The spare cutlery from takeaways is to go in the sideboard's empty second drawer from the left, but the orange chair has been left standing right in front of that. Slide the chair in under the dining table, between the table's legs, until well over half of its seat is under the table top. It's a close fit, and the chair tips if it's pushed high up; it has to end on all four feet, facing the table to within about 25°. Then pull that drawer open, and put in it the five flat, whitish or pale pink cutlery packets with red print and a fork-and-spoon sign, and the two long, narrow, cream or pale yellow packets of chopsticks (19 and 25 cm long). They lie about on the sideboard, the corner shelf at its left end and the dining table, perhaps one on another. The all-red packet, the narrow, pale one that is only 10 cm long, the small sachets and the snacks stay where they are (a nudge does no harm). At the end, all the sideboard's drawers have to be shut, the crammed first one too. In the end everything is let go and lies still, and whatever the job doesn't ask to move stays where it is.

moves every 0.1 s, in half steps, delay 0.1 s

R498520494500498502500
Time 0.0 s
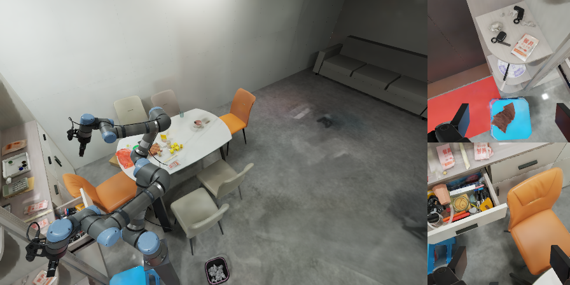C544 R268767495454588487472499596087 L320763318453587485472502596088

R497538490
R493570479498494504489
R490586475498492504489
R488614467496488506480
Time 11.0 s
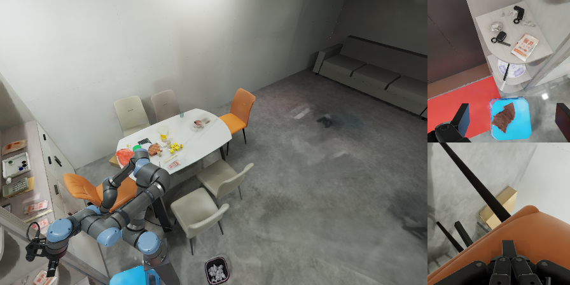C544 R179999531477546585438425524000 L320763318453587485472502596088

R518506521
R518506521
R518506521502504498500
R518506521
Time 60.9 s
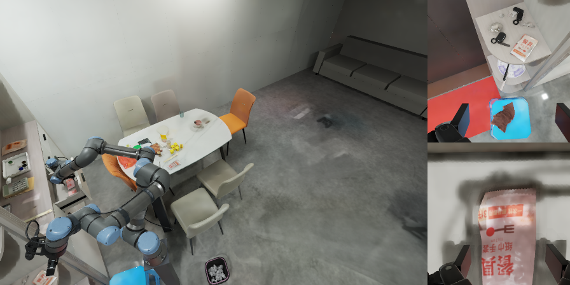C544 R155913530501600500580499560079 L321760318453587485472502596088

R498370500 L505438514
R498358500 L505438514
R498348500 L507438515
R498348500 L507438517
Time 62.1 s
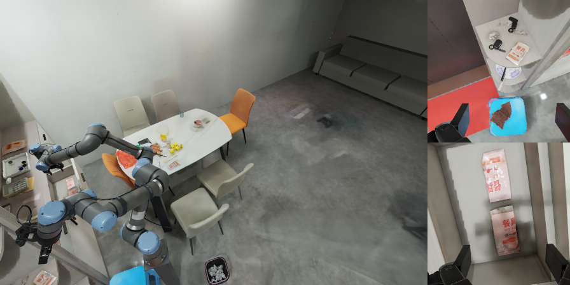C544 R172853509500600499591500541079 L323739323453587485472502596088

R589486384498536504500
R591486384498536504500
R591486384498538502500
R591486386498538502500
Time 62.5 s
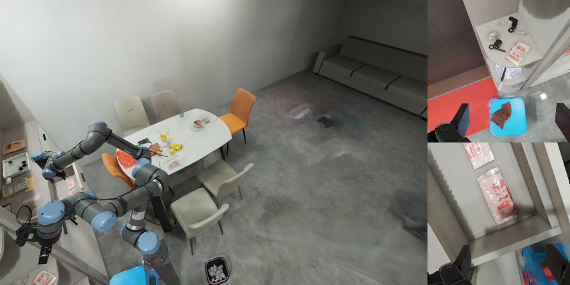C544 R187852490498600498598502522079 L323739323453587485472502596088

R589486386498538502500
R589488386498538504500
R591488384498540504500
R591488384498540504500
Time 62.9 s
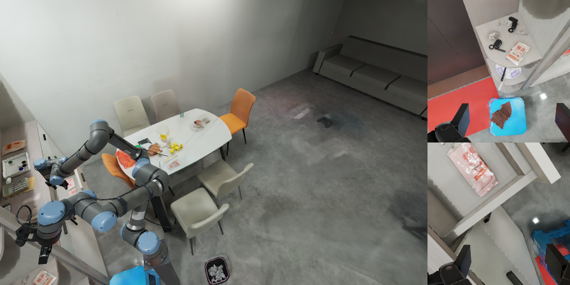C544 R205850467496600497600503494079 L323739323453587485472502596088

R591488386498540502500
R591488386498540502500
R591488386498540502500
R591488386498540504500
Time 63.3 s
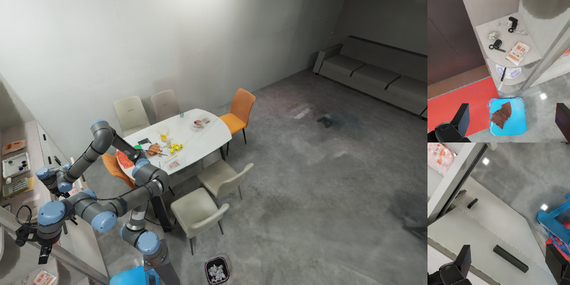C544 R222848445495600497595504468079 L323739323453587485472502596088

R591488386496540504500
R591488386496540504500
R591488386496540502505
R591490386498540502505
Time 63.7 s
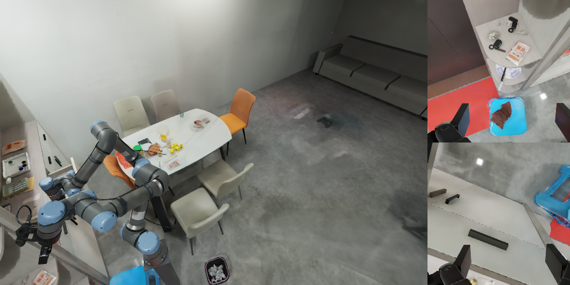C544 R237847427493600497585505447079 L323739323453587485472502596088

R591490386498540502505
R591490386498540502500
R590488388498538502500
R591488386498538502500
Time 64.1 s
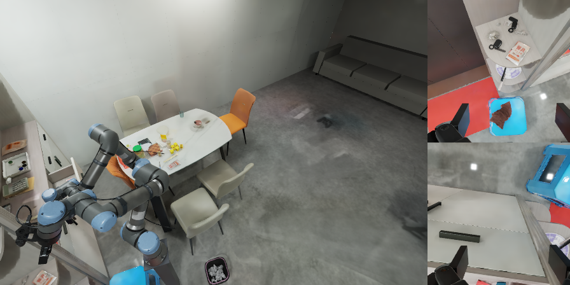C544 R256845403491600498566504425085 L323739323453587485472502596088

R591490386498536502500
R591492386498538502500
R589492384498536502500
R587492382498536502500
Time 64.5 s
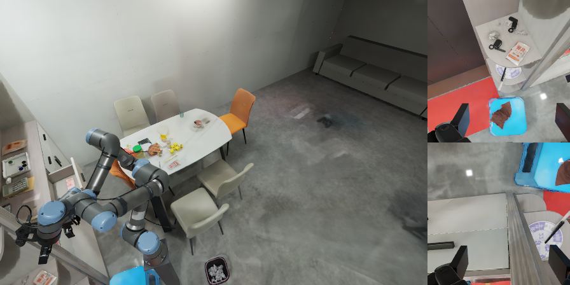C544 R270844385490599499549504413085 L323739323453587485472502596088

R569490375498538504500
R556490368498542504500
R516488363498546502500
R488488363498546502500
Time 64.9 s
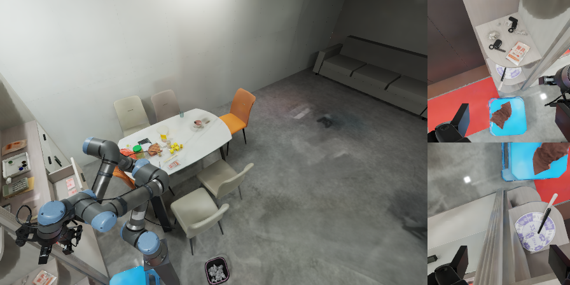C544 R283842358488599501522503402085 L323739323453587485472502596088

R445486370498544502500
R427488380498542502500
R405488395498540502500
R399490402498538502500
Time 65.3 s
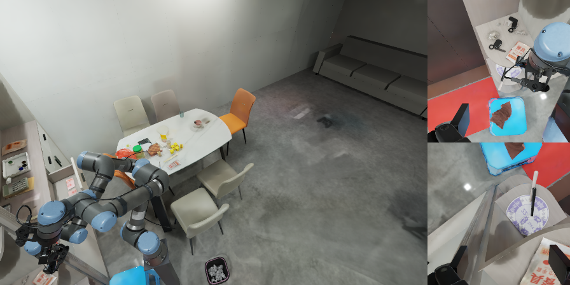C544 R273840337487599502497502400085 L323739323453587485472502596088

R406492419498532502500
R417494430498528502500
R439496451500520502500
R455496463500516500500
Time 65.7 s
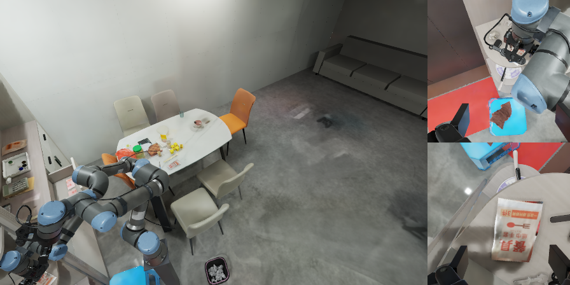C544 R255838321487599504475500403085 L323739323453587485472502596088

R479498484500508500500
R490500493
hold
R498494498
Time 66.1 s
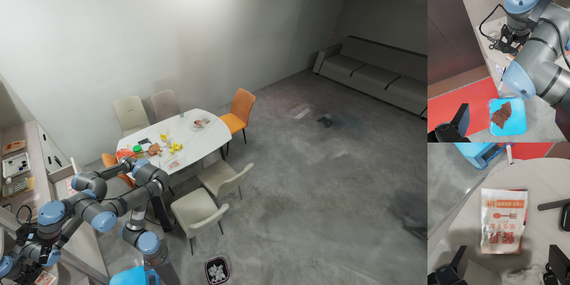C544 R253838319487599504472501404085 L323739323453587485472502596088

hold
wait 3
R500518502
R500538504500504500500
R500568506500508500500
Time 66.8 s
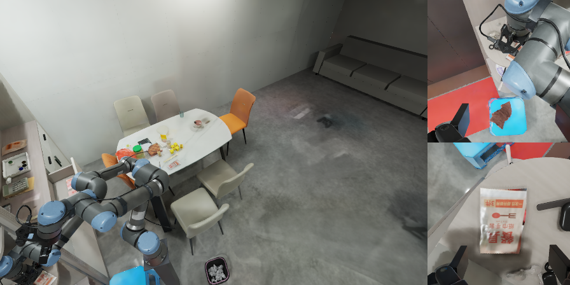C544 R253841319487599505472501404085 L323739323453587485472502596088

R498580506498512500500
R496580506500510500500
R496572506
R496554502
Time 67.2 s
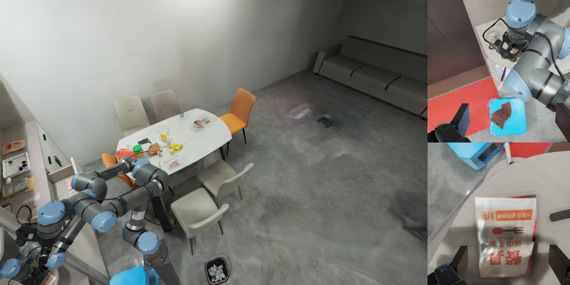C544 R252853320487599505466500406085 L323739323453587485472502596088

R496546504
R498526502
R500514502
R500504500500500500460
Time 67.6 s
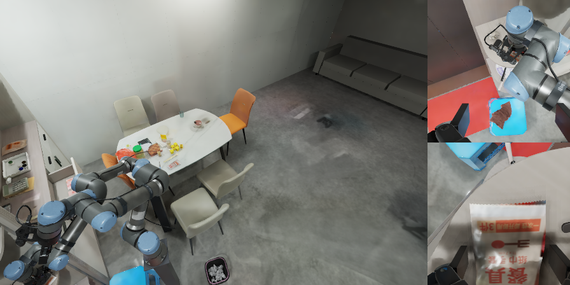C544 R252859320487599505466500406085 L323739323453587485472502596088

R500504500500500500460
R500502500500500500460
R500498502500500500472
R500498500500500500472
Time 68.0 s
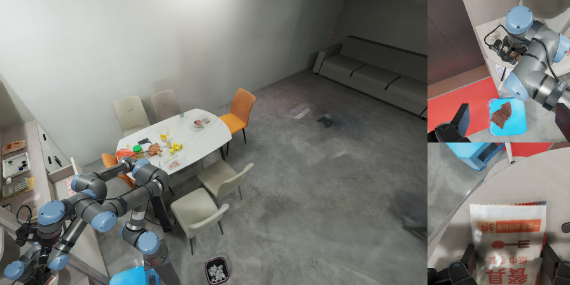C544 R252860320487599505466500406070 L323739323453587485472502596088

R500498500500500500472
hold
hold
hold
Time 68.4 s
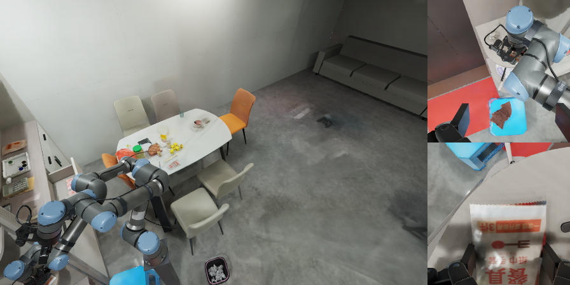C544 R252859320487599505466500406070 L323739323453587485472502596088

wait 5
R504480504
R508460507
R526432522500494500490
R544418533500488500490
R574432564500472500490
R592454583498462500490
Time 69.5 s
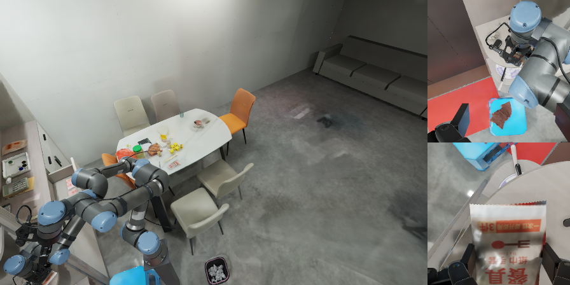C544 R259847326487599504473501404070 L323739323453587485472502596088

R607474598498452500490
R607476598498452500490
R590482611500448500490
R573482624500446500490
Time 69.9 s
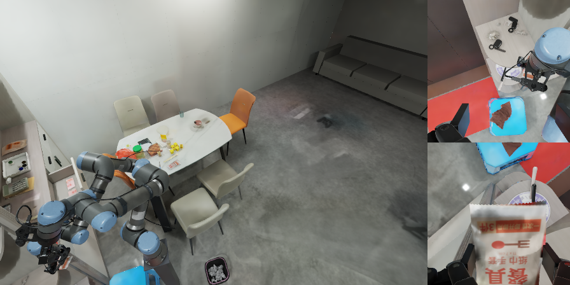C544 R278844346486599500504501400070 L323739323453587485472502596088

R530488635500444500490
R500492638498444500490
R456498633498446500490
R436500628498450500490
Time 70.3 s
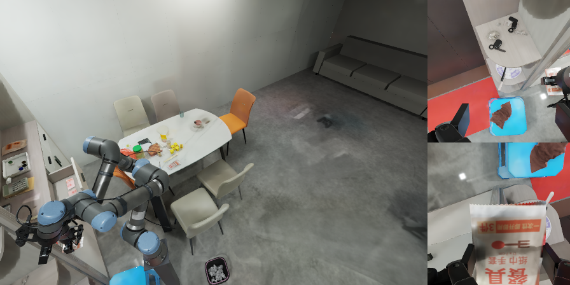C544 R279843371487599495539500408070 L323739323453587485472502596088

R415504618500452500490
R411506616500454500490
R407506614500454500490
R407506616498454500490
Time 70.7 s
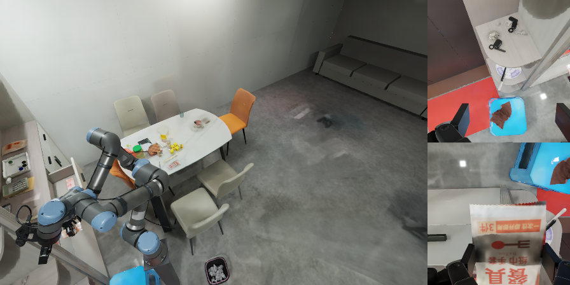C544 R265845390489599492562500421070 L323739323453587485472502596088

R407504614498452500490
R407506614498450500490
R409506614500450500490
R409508616500450500490
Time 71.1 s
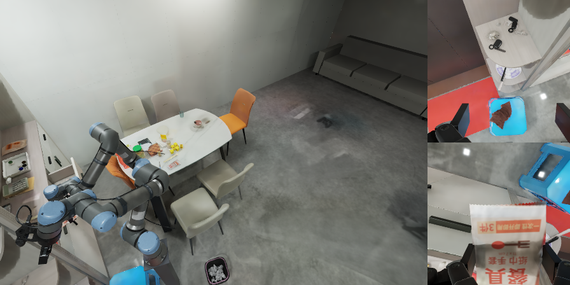C544 R248846411493599488583500444070 L323739323453587485472502596088

R409508614500450500490
R407508614500450500490
R407508614500450500490
R407508614500450500490
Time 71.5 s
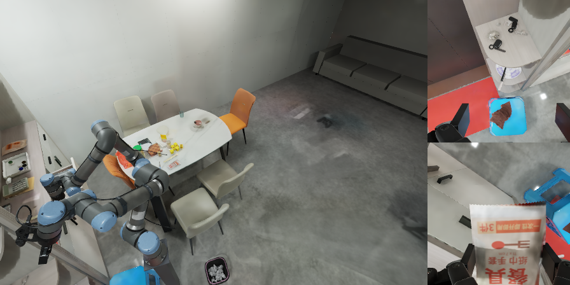C544 R229848435497599487597500477070 L323739323453587485472502596088

R407510614500450500490
R407510614500450500490
R407510616500452500490
R407508616500452500490
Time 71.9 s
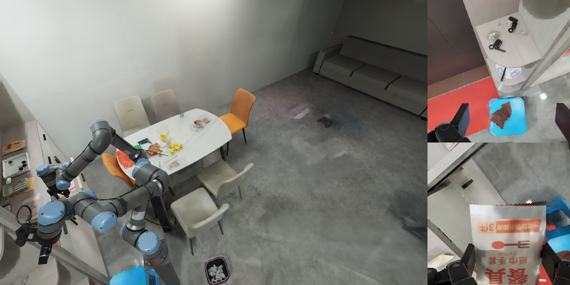C544 R214849453501599486600500506070 L323739323453587485472502596088

R409508614500454500490
R409510614500454500490
R409510614500456500490
R407510616500456500490
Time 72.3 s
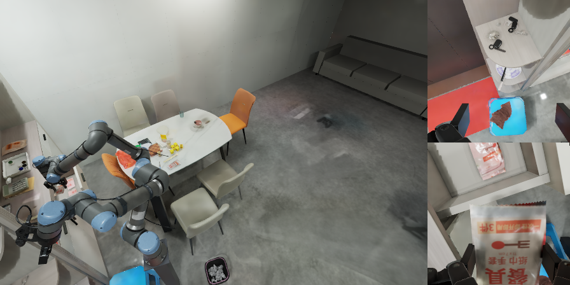C544 R195851477505599487592500538070 L323739323453587485472502596088

R414532608500460500490
R418558602500464500490
R445600570500476498490
R465624546500486498490
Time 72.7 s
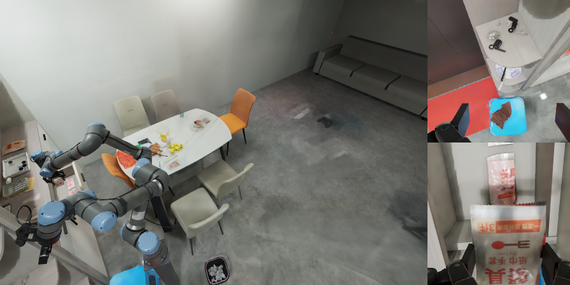C544 R180861495508599489581500558070 L323739323453587485472502596088

R489644515
R495646508
R502646500
R502642500
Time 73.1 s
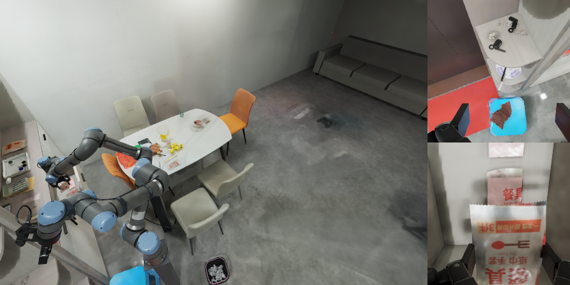C544 R178884497509599489580500560070 L323739323453587485472502596088

R502622500
R502604500
R500574500
R500556500
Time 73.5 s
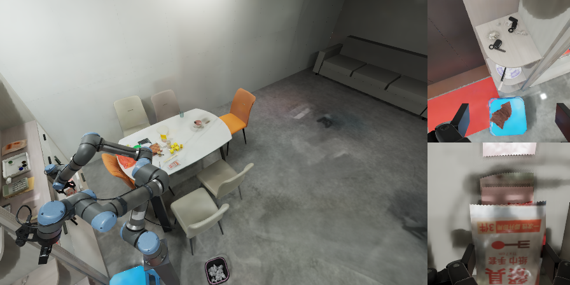C544 R179907497509599489580499560070 L323739323453587485472502596088

R498526500500500502517
R500510500500500500517
R500500500500500500517
R500498498500500500512
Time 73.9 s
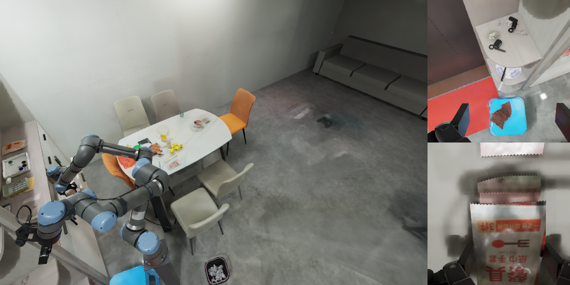C544 R179911497509599489580500560087 L323739323453587485472502596088

R500500498
hold
hold
hold
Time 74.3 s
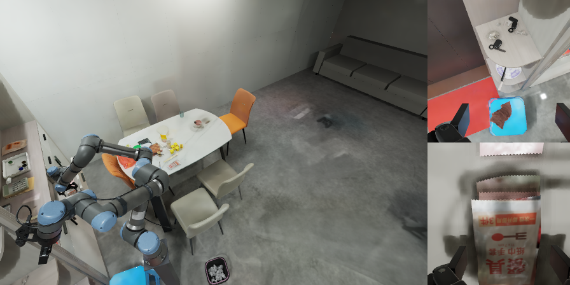C544 R179911497508599489580500560087 L323739323453587485472502596088

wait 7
R500480500
R500460500
R500424500
R500402500
R500374502
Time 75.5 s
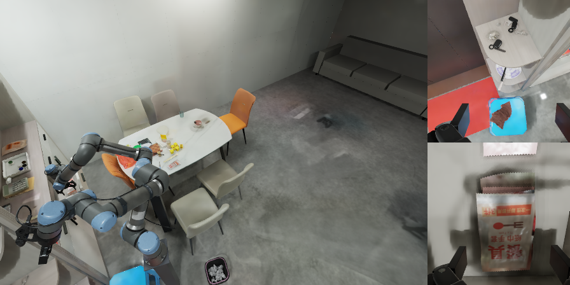C544 R179902497508599489580500560087 L323739323453587485472502596088

R500362502
R500352502
R500350502
R521360516500496500500
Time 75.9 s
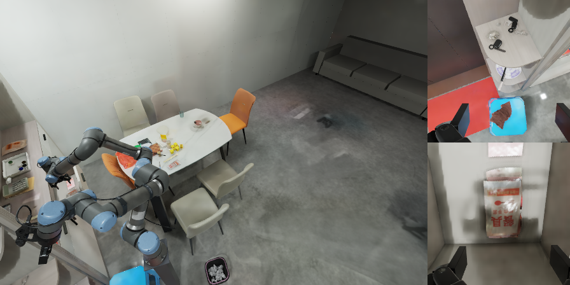C544 R179876497509599489580500560087 L323739323453587485472502596088

R542370529500490500500
R580414556500484502500
R603454572500480502500
R622492583500476502500
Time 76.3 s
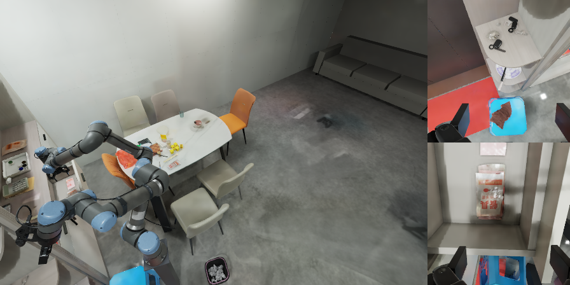C544 R192855505509599490574500567087 L323739323453587485472502596088

R620500583500476502500
R622508583500476504500
R620508585500476504500
R622508583500476502500
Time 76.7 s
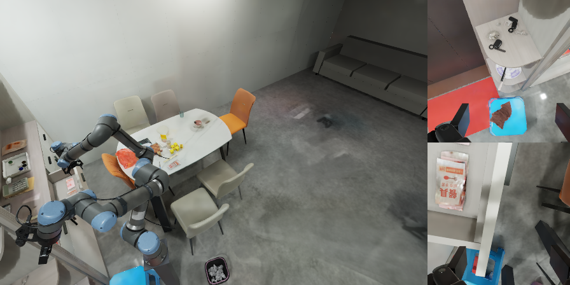C544 R211856518509599491564502576087 L323739323453587485472502596088

R622508585500476502500
R622508585500476502500
R620508587502476504500
R618506587502476502500
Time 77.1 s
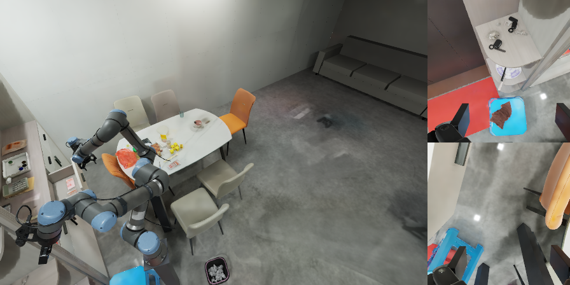C544 R237857536509599492550502587087 L323739323453587485472502596088

R618506589500476502500
R616506593500476502500
R615508595500476504500
R611506596502476502500
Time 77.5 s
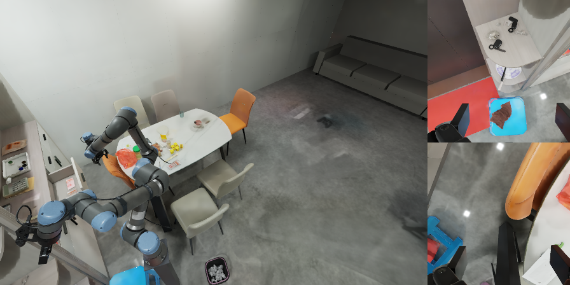C544 R258859552508599494536503593087 L323739323453587485472502596088

R611506600500476502500
R605504604500476502500
R602504608500476502500
R600502610500476502500
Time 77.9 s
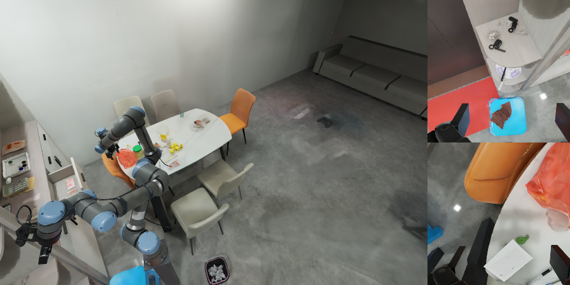C544 R278859571508600495521503598087 L323739323453587485472502596088

R602502610500476502500
R607502604500476504500
R611502598502476502500
R620500589502476502500
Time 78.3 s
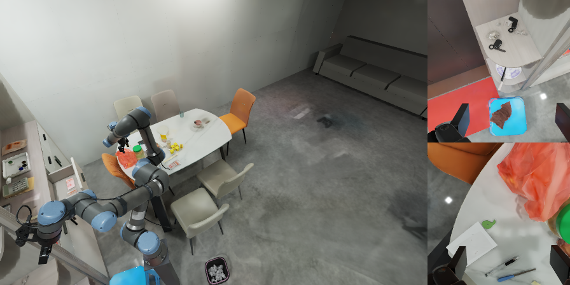C544 R295860588507600496507504600087 L323739323453587485472502596088

R624500581500474502500
R631500572500474502500
R632502566500476502500
R639506552500476502500
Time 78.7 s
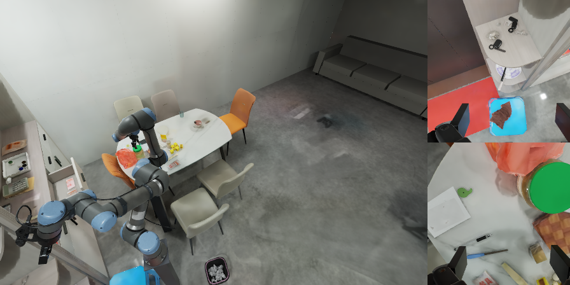C544 R321860604506600498489503599087 L323739323453587485472502596088

R641508542500476502500
R647516525500474502500
R645520515502474502500
R645530493500474504500
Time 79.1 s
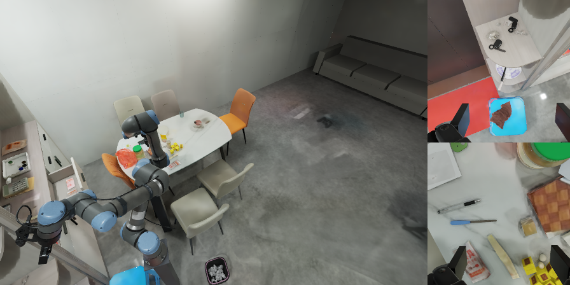C544 R344861609505600498475503597087 L323739323453587485472502596088

R642534480500474502500
R637544464500474502500
R633548458500474502500
R624566451500474502500
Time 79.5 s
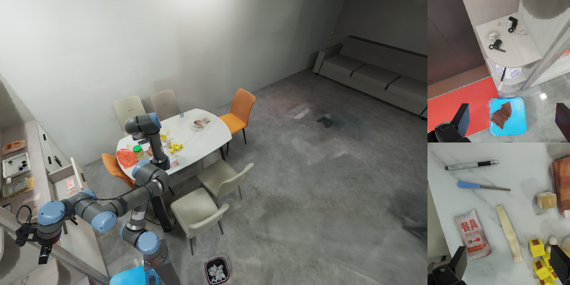C544 R373869604503600499457502590087 L323739323453587485472502596088

R616578452500474504500
R595602459500472504500
R581616466500472504500
R548616477498476502500
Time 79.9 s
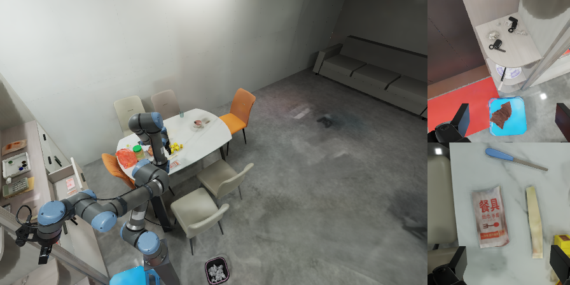C544 R390883598501600500444500583087 L323739323453587485472502596088

R529608484498480502500
R508580495500486500500
R506562496500490500500
R500530498
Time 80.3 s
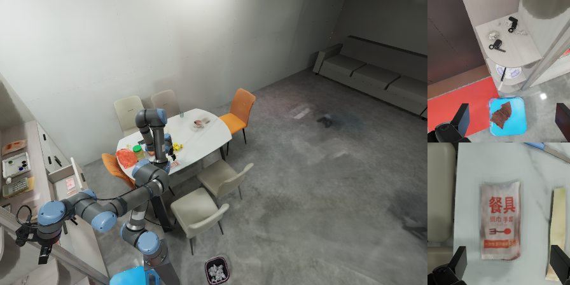C544 R395901595500600500434500575087 L323739323453587485472502596088

R500514498
hold
hold
R502520498
R502540498
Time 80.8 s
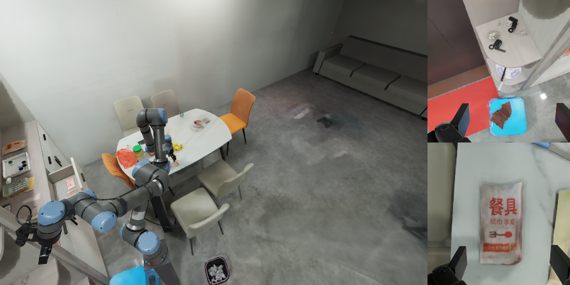C544 R395904595500600500433500574087 L323739323453587485472502596088

R504570494500504500500
R507586492
R505584492
R504570496500502500500
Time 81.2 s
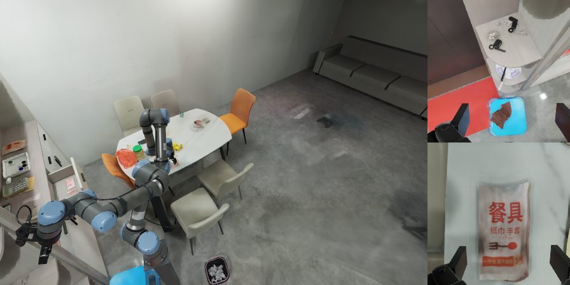C544 R396918594500600500434500575087 L323739323453587485472502596088

R502552498
R502546498
R500526498
R500512498
